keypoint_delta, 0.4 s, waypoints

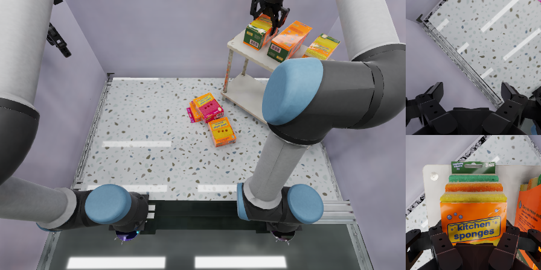R 235 458 717, 0 100 0, 75 0 -66, 64. L -476 435 567, 1 100 1, 75 0 -66, 85. Camera 852, 0 88 48, 100 0 0

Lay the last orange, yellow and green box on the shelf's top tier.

R500501500485500514516500486 L500500500
